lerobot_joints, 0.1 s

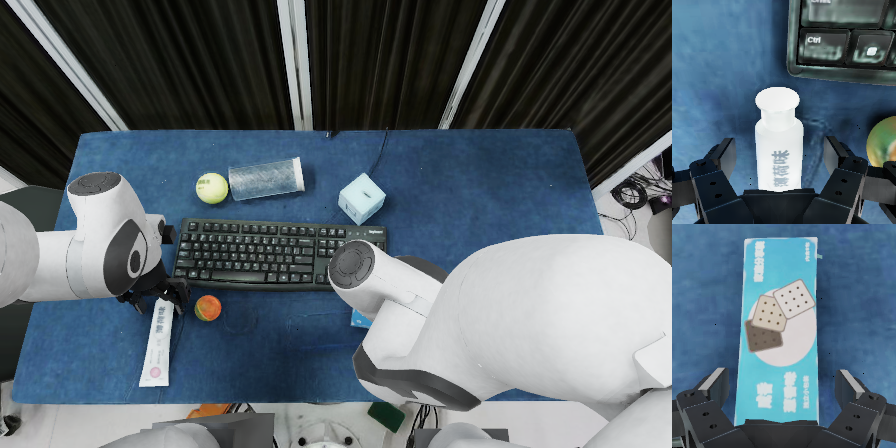R joints -12 -1 39 -167 -34 148 111, 254 -159 35, -6 -37 -93, -99 12 2, 78. L joints 22 5 -9 -159 10 144 -41, 280 324 29, -35 1 -94, -1 -100 -1, 66. Camera 109 -15 873, 38 -1 -92, 0 -100 1
{"right_j1.pos": -12.3, "right_j2.pos": -0.7, "right_j3.pos": 39.3, "right_j4.pos": -166.7, "right_j5.pos": -33.9, "right_j6.pos": 148.4, "right_j7.pos": 110.8, "right_grip.pos": 92, "left_j1.pos": 22.0, "left_j2.pos": 5.4, "left_j3.pos": -8.9, "left_j4.pos": -159.1, "left_j5.pos": 9.7, "left_j6.pos": 144.1, "left_j7.pos": -40.5, "left_grip.pos": 78}

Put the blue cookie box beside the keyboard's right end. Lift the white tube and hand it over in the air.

{"right_j1.pos": -13.1, "right_j2.pos": 1.7, "right_j3.pos": 38.6, "right_j4.pos": -165.8, "right_j5.pos": -39.6, "right_j6.pos": 148.5, "right_j7.pos": 115.0, "right_grip.pos": 58, "left_j1.pos": 22.1, "left_j2.pos": 6.4, "left_j3.pos": -8.6, "left_j4.pos": -159.5, "left_j5.pos": 10.7, "left_j6.pos": 145.9, "left_j7.pos": -40.8, "left_grip.pos": 30}
